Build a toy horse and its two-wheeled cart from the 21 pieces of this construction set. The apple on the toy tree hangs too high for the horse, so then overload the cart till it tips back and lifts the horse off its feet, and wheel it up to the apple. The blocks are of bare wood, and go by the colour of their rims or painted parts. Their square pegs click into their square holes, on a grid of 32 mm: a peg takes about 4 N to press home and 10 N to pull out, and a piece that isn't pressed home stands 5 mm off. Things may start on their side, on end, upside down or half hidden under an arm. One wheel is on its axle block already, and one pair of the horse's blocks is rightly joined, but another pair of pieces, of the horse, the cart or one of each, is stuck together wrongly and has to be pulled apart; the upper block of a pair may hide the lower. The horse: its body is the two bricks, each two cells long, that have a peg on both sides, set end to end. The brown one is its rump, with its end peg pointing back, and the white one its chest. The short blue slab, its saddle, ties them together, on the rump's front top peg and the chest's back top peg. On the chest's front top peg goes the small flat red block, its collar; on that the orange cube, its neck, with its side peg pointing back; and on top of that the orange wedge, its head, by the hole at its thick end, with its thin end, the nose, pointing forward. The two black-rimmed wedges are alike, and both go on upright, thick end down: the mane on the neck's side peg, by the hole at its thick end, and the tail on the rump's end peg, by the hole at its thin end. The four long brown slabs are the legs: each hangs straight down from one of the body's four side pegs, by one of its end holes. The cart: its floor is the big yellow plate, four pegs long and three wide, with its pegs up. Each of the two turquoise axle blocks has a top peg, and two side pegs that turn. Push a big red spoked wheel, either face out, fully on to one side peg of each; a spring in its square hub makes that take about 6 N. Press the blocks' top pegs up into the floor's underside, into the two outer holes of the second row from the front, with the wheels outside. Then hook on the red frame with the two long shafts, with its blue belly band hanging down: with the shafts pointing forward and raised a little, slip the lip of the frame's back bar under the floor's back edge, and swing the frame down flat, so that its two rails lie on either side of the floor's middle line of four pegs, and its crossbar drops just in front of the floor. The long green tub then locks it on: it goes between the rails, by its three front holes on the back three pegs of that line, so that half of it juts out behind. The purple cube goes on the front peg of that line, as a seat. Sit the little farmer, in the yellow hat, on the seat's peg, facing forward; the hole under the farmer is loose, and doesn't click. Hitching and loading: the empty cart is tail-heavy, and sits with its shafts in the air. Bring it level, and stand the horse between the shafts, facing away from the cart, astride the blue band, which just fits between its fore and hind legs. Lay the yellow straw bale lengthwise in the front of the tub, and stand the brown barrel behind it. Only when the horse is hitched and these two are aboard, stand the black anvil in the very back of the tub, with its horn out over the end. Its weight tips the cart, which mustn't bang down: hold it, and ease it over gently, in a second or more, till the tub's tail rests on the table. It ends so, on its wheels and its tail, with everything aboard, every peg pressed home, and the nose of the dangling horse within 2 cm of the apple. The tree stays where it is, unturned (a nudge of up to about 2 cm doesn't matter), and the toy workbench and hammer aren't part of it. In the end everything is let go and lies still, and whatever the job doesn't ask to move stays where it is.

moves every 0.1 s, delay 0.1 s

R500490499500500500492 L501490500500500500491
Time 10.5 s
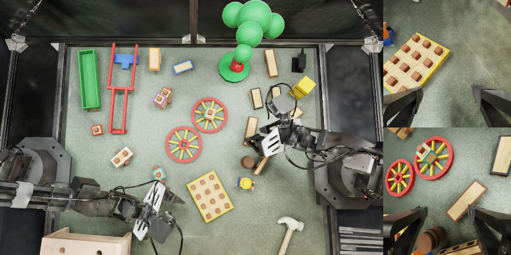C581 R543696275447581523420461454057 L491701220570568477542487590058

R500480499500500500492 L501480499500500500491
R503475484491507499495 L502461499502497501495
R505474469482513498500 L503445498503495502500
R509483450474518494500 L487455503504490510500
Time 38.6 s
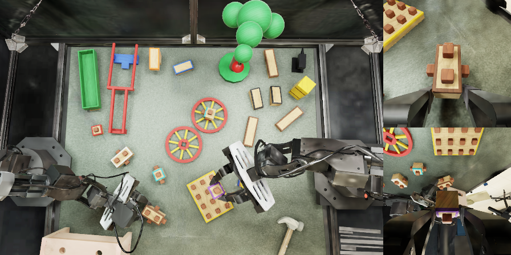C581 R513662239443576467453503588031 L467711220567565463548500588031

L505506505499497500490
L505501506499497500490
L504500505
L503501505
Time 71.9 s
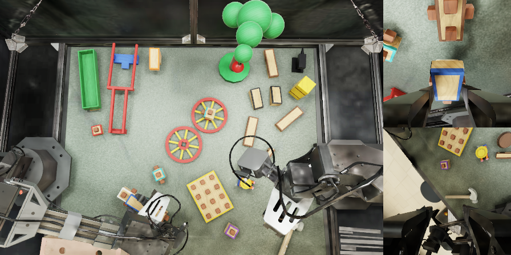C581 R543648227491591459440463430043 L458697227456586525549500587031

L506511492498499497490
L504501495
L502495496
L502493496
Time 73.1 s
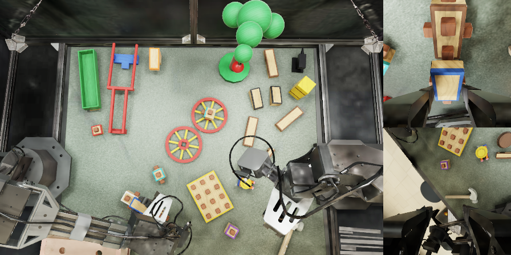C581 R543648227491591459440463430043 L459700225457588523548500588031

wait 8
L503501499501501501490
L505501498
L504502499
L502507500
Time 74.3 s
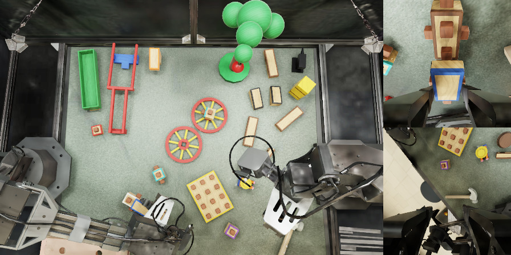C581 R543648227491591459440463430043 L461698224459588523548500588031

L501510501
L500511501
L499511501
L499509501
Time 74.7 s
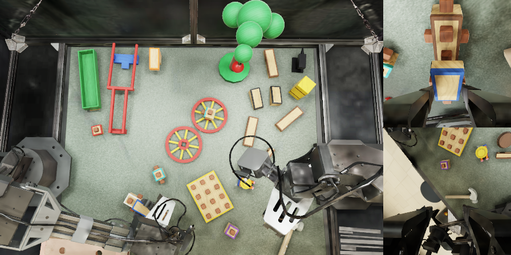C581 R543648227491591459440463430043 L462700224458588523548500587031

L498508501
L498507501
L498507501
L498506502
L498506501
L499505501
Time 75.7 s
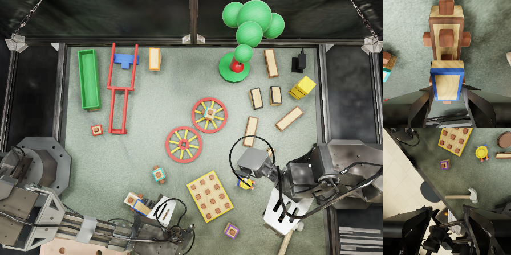C581 R543648227491591459440463430043 L461701224457587524549500587031

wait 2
L500497501
L500494501
L501493501
L501496500
L502499500
L502501500
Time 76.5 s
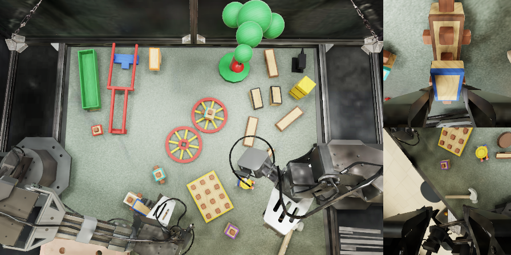C581 R543648227491591459440463430043 L461701224456587524549500587031

L502501500
hold
hold
hold
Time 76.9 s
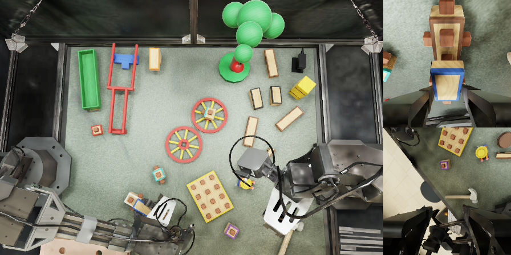C581 R543648227491591459440463430043 L462701224457587524549500587031

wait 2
L500501501
L500503500
L500504500
L499505500
L499505501
L499505501
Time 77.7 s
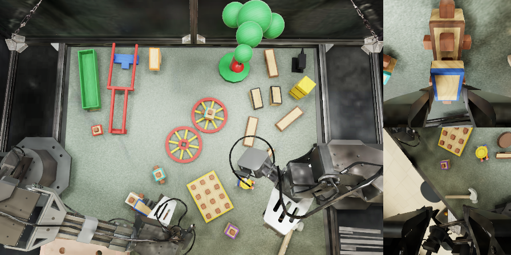C581 R543648227491591459440463430043 L462703224458587524549500587031

L498505501
L498505501
L497506501
L497507501
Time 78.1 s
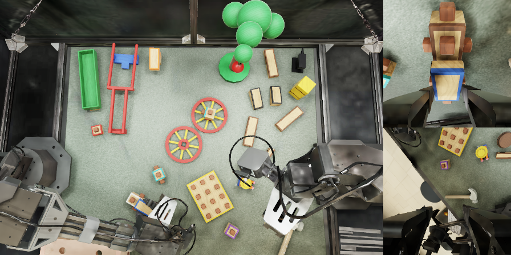C581 R543648227491591459440463430043 L462704224458588524549500587031

L496508500
L496509501
L496510501
L496510502500500502490
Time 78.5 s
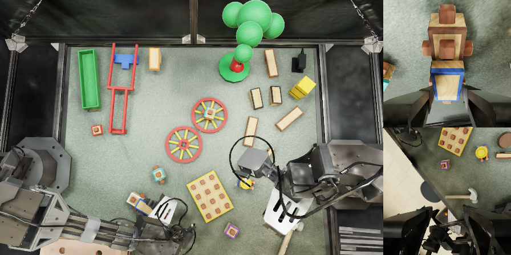C581 R543648227491591459440463430043 L462705224458588524549500587031

L495511502
L500500500500500500490
L500500500
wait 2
L500502501500501500490
L500502501500503500490
L499503501
L499503501
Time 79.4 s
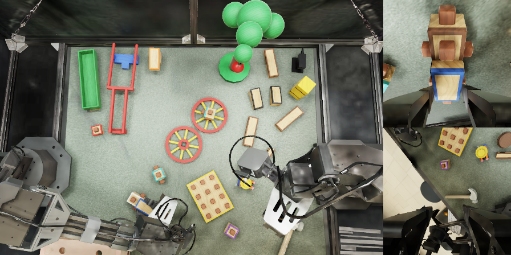C581 R543648227491591459440463430043 L462705224459588524551500586031

L499503501500498500490
L498503500500495500490
L499503500500495500490
L499503500500496501490
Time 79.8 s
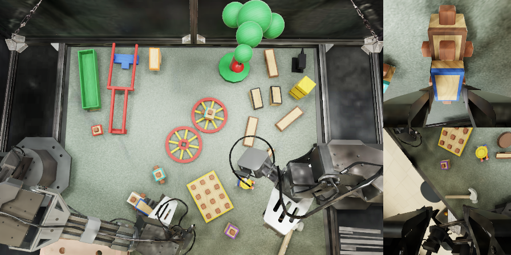C581 R543648227491591459440463430043 L462705224459588524550499587031

L499503501500498501490
L499503501500500501490
L499503501
L500503501
L499503501
L499503501
L499503502
L499503501
L499503501
L499503501
L500501501
L499499500
L499499501500500501519
L500499501500500500519
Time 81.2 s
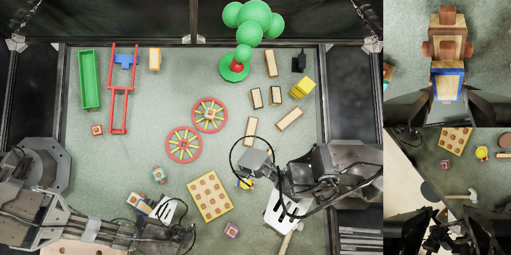C581 R543648227491591459440463430043 L462705224458588524549500587032

L500499501500500500516
hold
hold
hold
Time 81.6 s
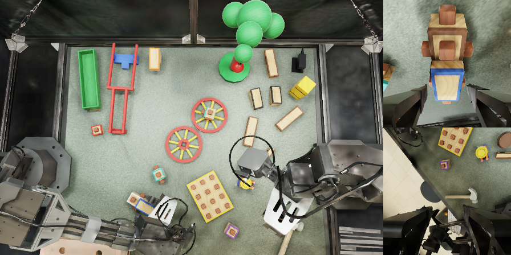C581 R543648227491591459440463430043 L462706224458588524549500587048

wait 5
L500491500
L500482500
L500473512499492498500
L501468522499484496500
L497472542500470494500
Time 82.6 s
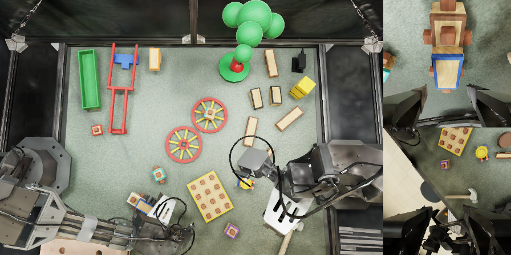C581 R543648227491591459440463430043 L462699226457588520543500590048

L490479555500461494500
L483486560500457494500
L480490557500456495500
L475494551501456496500
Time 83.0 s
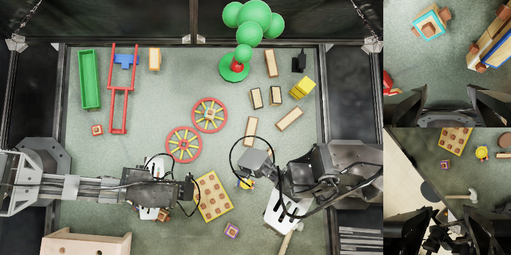C581 R543648227491591459440463430043 L458693247458591499494498600048

L473496547501456496500
L470499542501456496500
L469501538502455496500
L468503533502455497500
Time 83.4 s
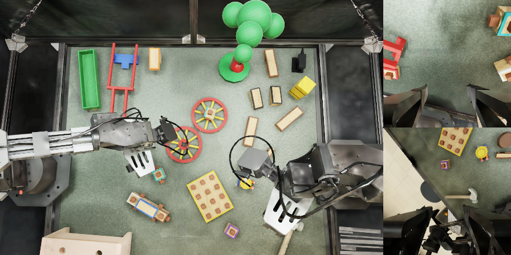C581 R543648227491591459440463430043 L449692263469593480443499582048

L467504531501456498500
L466507527501456499500
L466509524501455499500
L466512519501455500500
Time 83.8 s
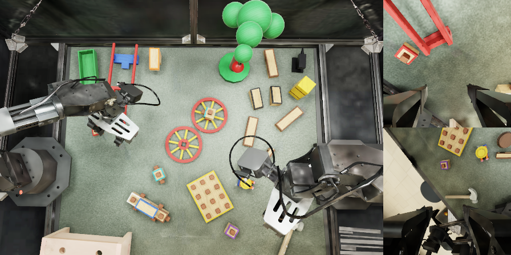C581 R543648227491591459440463430043 L438693274486594469408499540048

L467513517500455500500
L469518513500458500500
L471521511500460500500
L480527506500473501500
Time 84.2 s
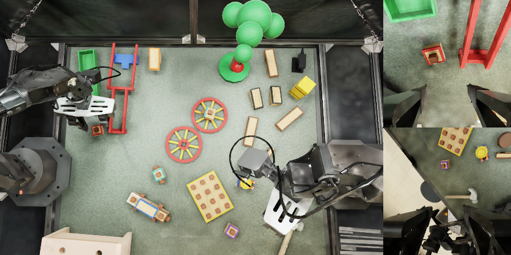C581 R543648227491591459440463430043 L427698280504594467401501489048

L488531502499485501500
L495523498498495502500
L497514497498498502500
L497507496
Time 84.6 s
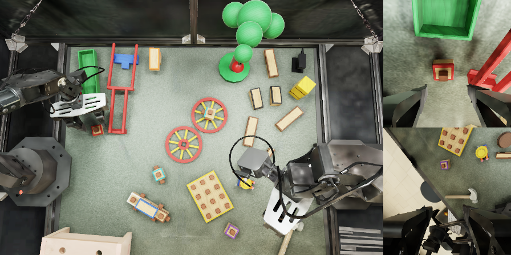C581 R543648227491591459440463430043 L425704282508595469403501477048

L497505496
L497505497
L497505496
L498504497
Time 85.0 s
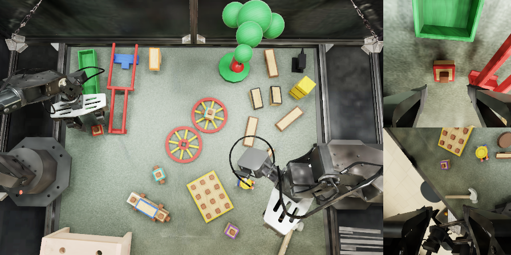C581 R543648227491591459440463430043 L425705281508595468403500477048

L499503498
L499502499
hold
hold
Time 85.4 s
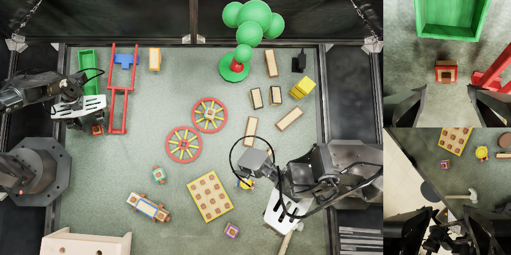C581 R543648227491591459440463430043 L425706281507594467403499477048

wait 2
L498501498500498500500
L496504496500497500500
L497503497
hold
L501504500
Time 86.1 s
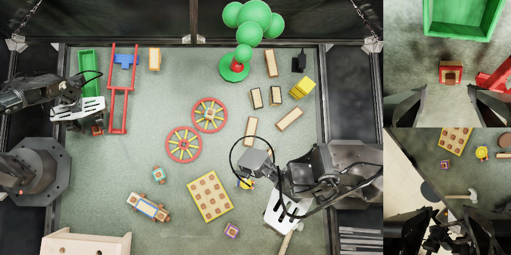C581 R543648227491591459440463430043 L424707280507594467403499475048

L501508500
L500508500
L499508500
L500508500
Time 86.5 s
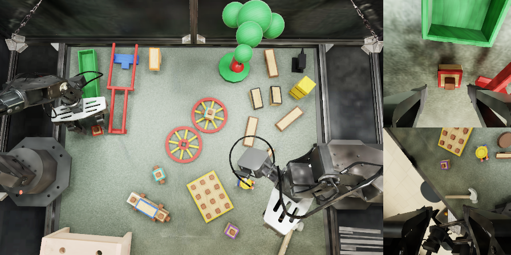C581 R543648227491591459440463430043 L424709280508594468404499473048

L500509500
L500507500
L499506499
L499506499
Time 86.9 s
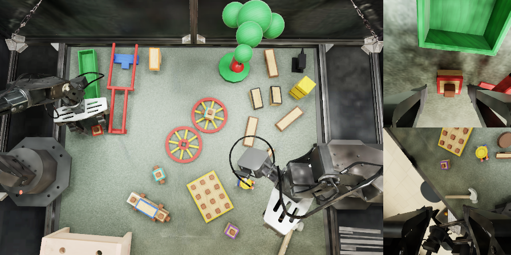C581 R543648227491591459440463430043 L424712280508594468404499473048

L500504500
L499503499
hold
hold
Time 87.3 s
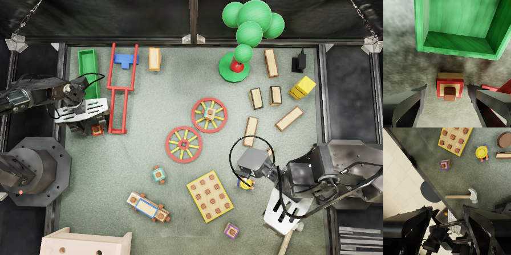C581 R543648227491591459440463430043 L424713280508594468404499473048

hold
L499500500499500500460
L500500500500500500460
L500500500500500500465
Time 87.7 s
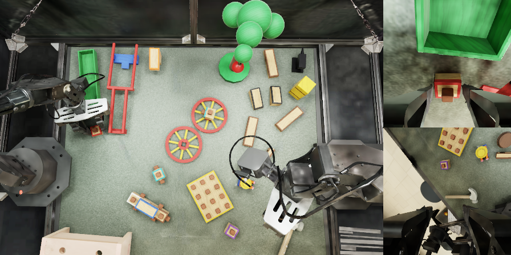C581 R543648227491591459440463430043 L424713280508594467404499473031

L500500500500500500470
L500500500500500500470
L501500500500500500470
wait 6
L500492500
L500484500
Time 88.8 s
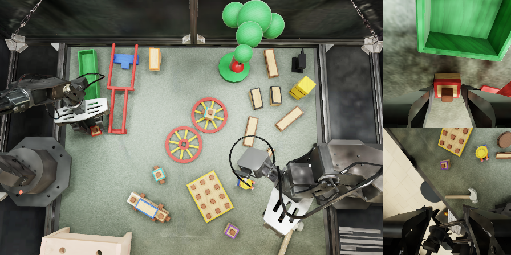C581 R543648227491591459440463430043 L424713279508594467404499473031

L501471497501499500490
L503463497503498500490
L507461485506493503490
L510462474509489506490
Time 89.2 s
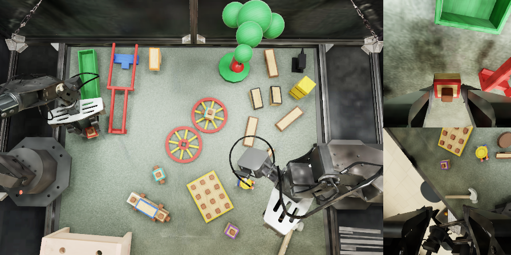C581 R543648227491591459440463430043 L423702277507595468406496467031

L513470467510486505490
L513478466510485504490
L517485468509483502490
L520488469508482500490
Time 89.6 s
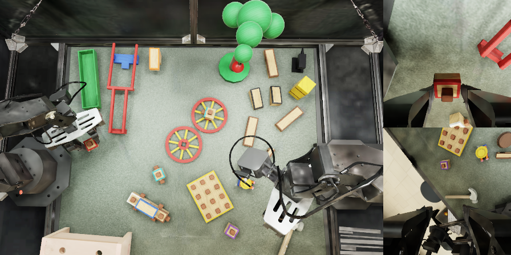C581 R543648227491591459440463430043 L429693265507598481416496446030

L526490468506482497490
L529492466504482495490
L534494461501483493490
L538495456499483493490
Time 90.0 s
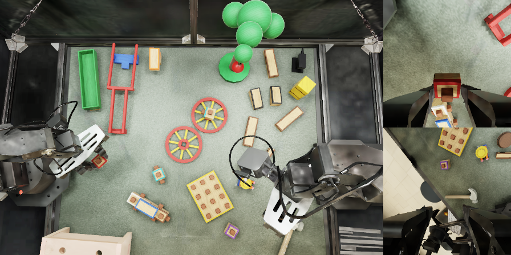C581 R543648227491591459440463430043 L438690252516598488433501426030

L541499449496484492490
L543501444493485492490
L537509452494489493490
L529516463495493495490
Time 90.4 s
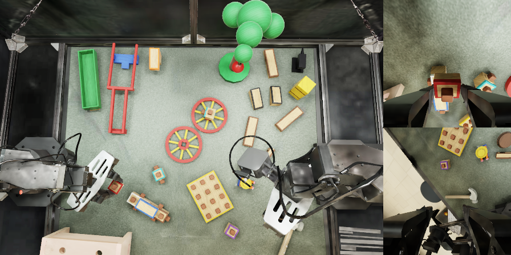C581 R543648227491591459440463430043 L449692236524596485448500415030

L518521480497497497490
L511523491
L504516498
L500508499
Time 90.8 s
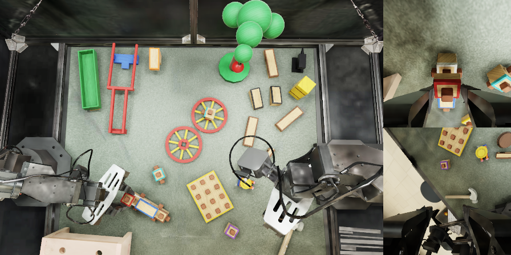C581 R543648227491591459440463430043 L455699229528594483452499412031

L500502499
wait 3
L502499498
L504497497
L505496496500501500490
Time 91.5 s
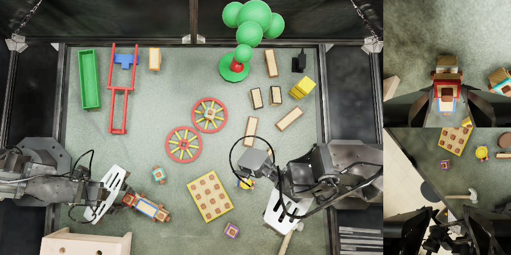C581 R543648227491591459440463430043 L455700229528595483452499412031

L506497496
L506499497
L507500498
L506500498
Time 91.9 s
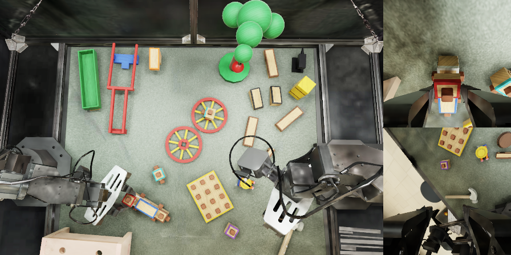C581 R543648227491591459440463430043 L455701229527595483451499413031

L505499498
L504498498
L504497498
L503497498
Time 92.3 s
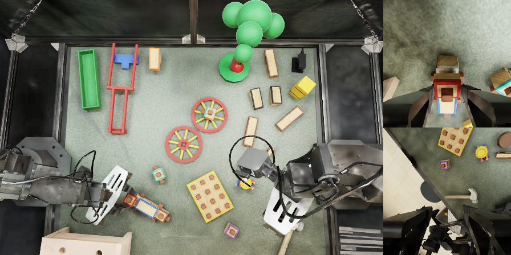C581 R543648227491591459440463430043 L456702228527595483451499413031

L503498498
L504498499
L503498499
L501498500
hold
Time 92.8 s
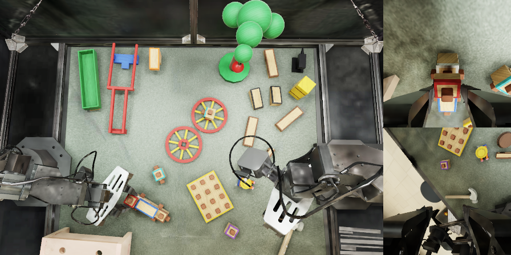C581 R543648227491591459440463430043 L457701228528595483451499413031

hold
L501496499
L501494499
L501493499
L501497500
L501500500
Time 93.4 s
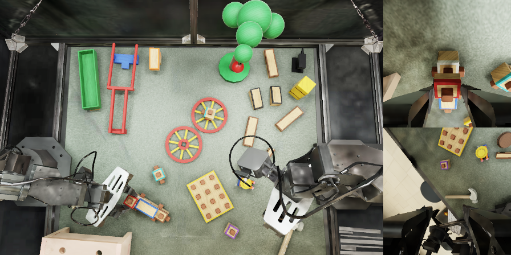C581 R543648227491591459440463430043 L457700228528595483451499413031

L501503500
L500504500
L499504501
L497504501
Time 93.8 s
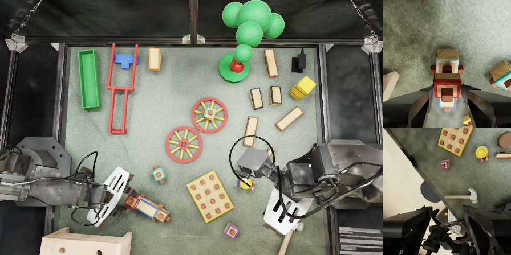C581 R543648227491591459440463430043 L458700228529594483451499413031

L497503501
L497503501
L497503501
L497503501
L496504501
L498502501
hold
